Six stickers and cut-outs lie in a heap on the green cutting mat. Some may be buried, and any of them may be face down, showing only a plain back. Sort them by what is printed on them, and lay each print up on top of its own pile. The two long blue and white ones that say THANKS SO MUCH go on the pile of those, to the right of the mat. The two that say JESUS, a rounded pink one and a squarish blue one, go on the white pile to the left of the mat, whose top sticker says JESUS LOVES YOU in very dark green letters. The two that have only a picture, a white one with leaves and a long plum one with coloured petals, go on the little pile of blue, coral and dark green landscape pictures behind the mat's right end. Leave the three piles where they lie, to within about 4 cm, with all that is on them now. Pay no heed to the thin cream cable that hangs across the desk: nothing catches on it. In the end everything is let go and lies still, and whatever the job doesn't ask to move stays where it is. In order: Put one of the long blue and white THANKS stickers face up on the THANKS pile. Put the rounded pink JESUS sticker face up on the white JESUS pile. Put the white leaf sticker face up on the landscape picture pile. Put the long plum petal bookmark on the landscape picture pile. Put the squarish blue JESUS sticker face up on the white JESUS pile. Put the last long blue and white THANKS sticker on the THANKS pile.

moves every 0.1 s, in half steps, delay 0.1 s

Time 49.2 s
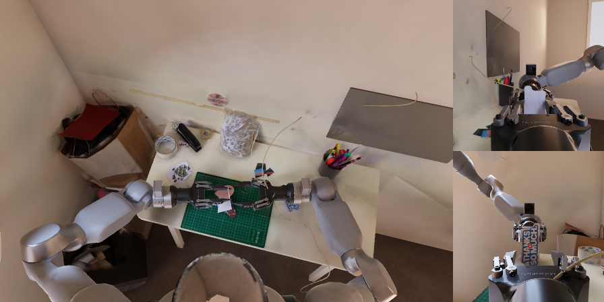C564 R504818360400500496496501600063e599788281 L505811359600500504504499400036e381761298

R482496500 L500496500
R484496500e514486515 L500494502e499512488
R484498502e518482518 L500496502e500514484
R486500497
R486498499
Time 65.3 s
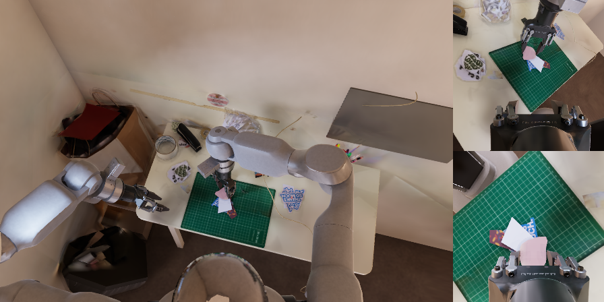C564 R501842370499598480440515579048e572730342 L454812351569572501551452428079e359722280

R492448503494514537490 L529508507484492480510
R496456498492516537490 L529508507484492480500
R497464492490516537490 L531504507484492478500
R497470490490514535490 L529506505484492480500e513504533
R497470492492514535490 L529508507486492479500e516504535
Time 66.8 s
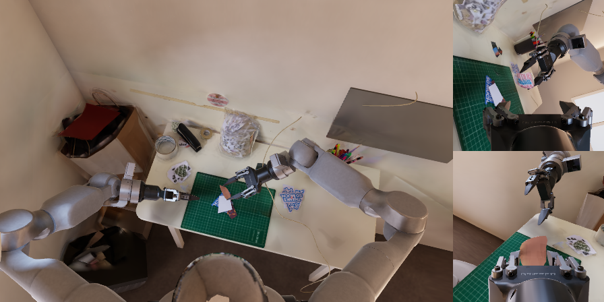C564 R499820362414546479473495596048e613748313 L480812357598519498518408466088e372738302

R506478497492516535490 L541504506486492477500
R506478495489516533490e510542459 L545504509486492479500
R504478496489516533490e508546457 L547504507486494481500
R503478494492516535490 L551502507488494483500
R505478493492516535490 L547504503493496491500
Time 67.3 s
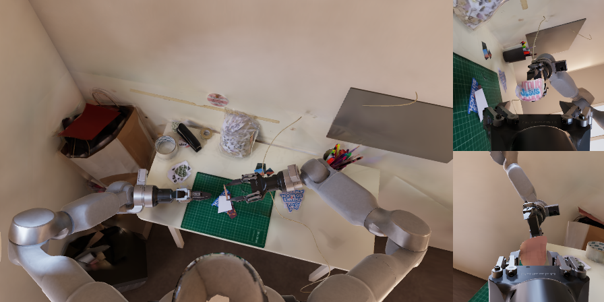C564 R500813360401512490490498599048e616757303 L494812359600501503501402479088e379747306

R506480495490516535490 L540504500
R504490498494510521490 L522500502
R500498502499504506490e496524480 L522498500
R499490508e497518486 L522502500
R499492506 L526500497
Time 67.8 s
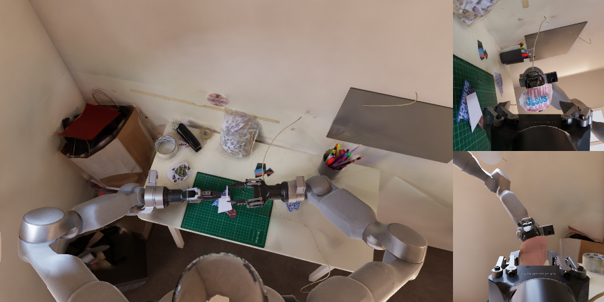C564 R501812359400500496496502600048e616763298 L500813359600500504501402479088e382750308

R498494504 L516500498
R498494504 L512500499
R498494504 L512500499
R498496504 L516500498
R498496504e497514488 L516500498
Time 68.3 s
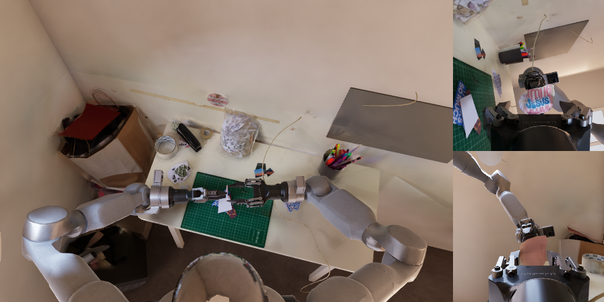C564 R501811359400499496496501600048e615764297 L503813359600500504501402479088e384751309

Re497516486 L510500499
L506500497
R502504496 L508502499e507496509
R502504498 L506502497500500498460e507496509
L502500498500502500460
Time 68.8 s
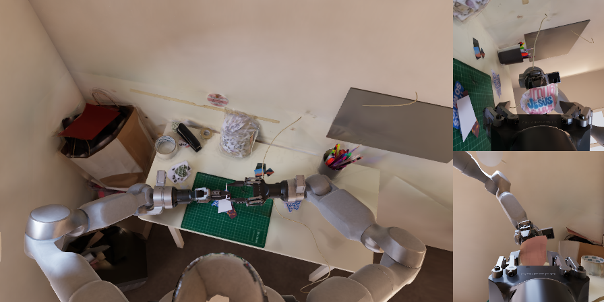C564 R501811360400499496496501600048e615765296 L506812359600499503500402479071e385751310

L498500502500500500469
R498496498 L498502502500500500486
L498502502500500500486
L498502502500500500486
hold
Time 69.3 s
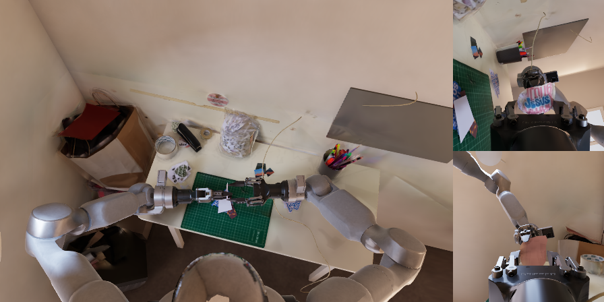C564 R501811360400500496496501600048e615766296 L506812359600499503500402479063e385751311

hold
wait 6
R500500498500498500515
R500500498500498500515
R498500500500500500512
R501500506
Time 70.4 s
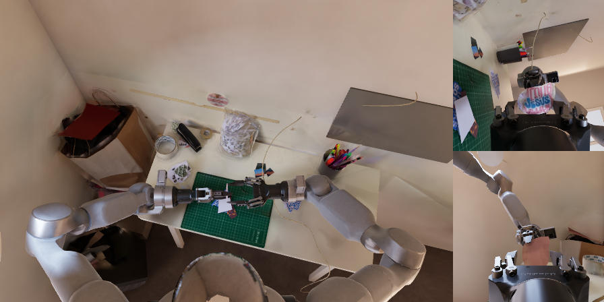C564 R500811359400499495495501600061e615766296 L506813360600500503500402479063e385751311

R503502506
R504502504
R504502504
R502502504
hold
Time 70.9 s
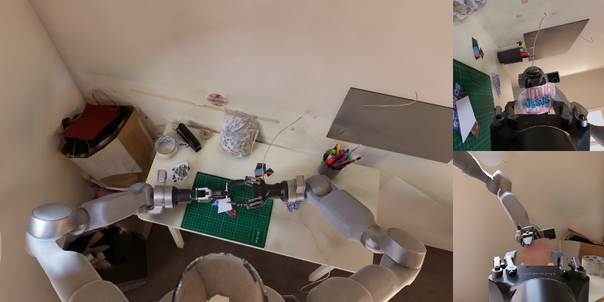C564 R500811360400499496496501600061e616765295 L505813360600500503500402479063e384750311

R526502501 L474502501501500506490
R553502503500500496500 L446506504499500510490
R575504504493504487500 L436510519498498522490
R577500502486508481500e544464461 L446512526499498530490
R558492500490506485500e535472464 L464502522500500524490
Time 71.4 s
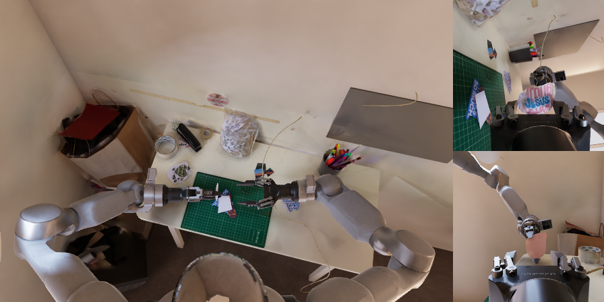C564 R515812360400509498499508600061e622759291 L494815363599516504516403481063e379743308

R552496495488506481500 L466508522499500526490
R559502488481508474500 L460518524498500536490
R565498491479510470500 L457512535500500540490
R559494492481510470500 L461510532500500538490
R551494491481510470500 L463514530498500538490e502440518
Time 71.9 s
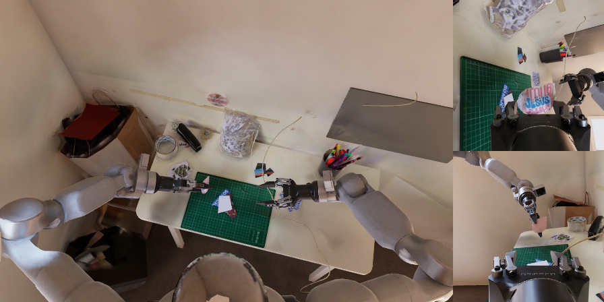C564 R530814358406533504512525596061e631747283 L484821370588547504547413483063e376731309

R551494491481508470500 L461514530498500538490e511436525
R551494491481508472500 L463512532500502540490
R552496493481510472500 L461516530500500540490
R552498493481510470500 L463514532498500540490
R552496493481510470500 L463514532498500540490e541438542
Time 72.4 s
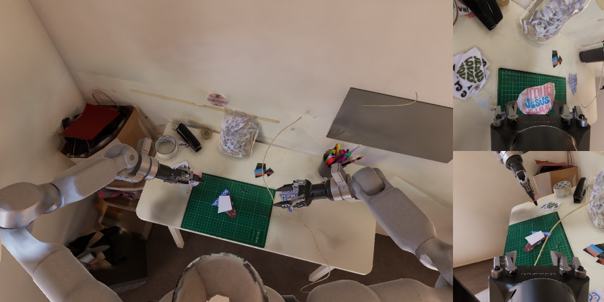C564 R543815356417556503528537589061e635737278 L475826376568573503573433485063e380719315

R552494495481510470500 L464514536500500538490e555426551
R552494495481508470500e503488494 L456518537500500540490
R546494497483508474500e502492498 L453520535498500542490
R540492498484508478500 L457520535498500542490e582440550
R522494498491504487500 L458522537500500542490
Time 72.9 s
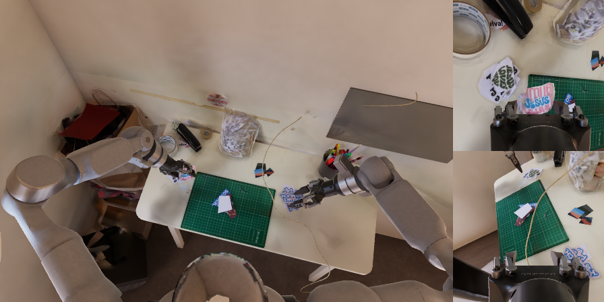C564 R557815354434575497546543578061e637733276 L467831383538592501592462486063e394706326

R502492502 L456526537500500542490
R498498498 L472514523500500524490e561474526
L478512520500500520490
L472522519500498522490
L484522518500500522490
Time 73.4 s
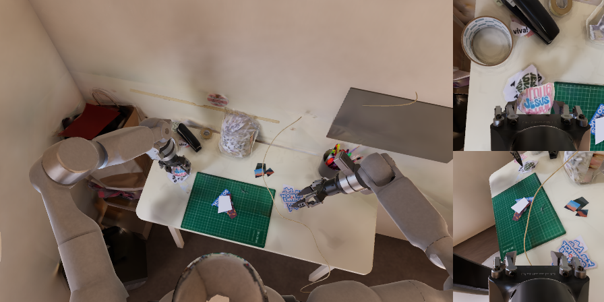C564 R557815354435576497546542578061e637732276 L460836389514599500598486486063e411700334

Re501486506 L485520512500500516490
Re501484506 L491516509499500510490
L492514505501500508490
L492514505501500508490e498520504
L494514503501500506490e492524503
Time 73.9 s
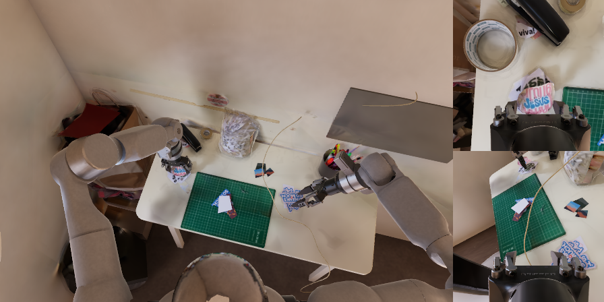C564 R557814355435576497546542578061e637731276 L458841390503600500599497486063e419701337

L500514502498498504490
L498510504
R498498502 L496508504500500504490e500514502
R500498502 L494506503e492512501
Re500490504
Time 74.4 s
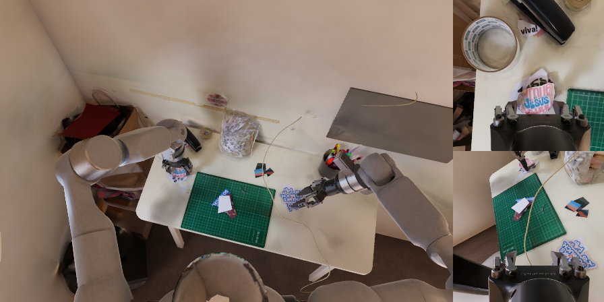C564 R557815354435576497546542578061e637730277 L458844390501600499599499487063e420704338

L498498504
L498498502
hold
hold
hold
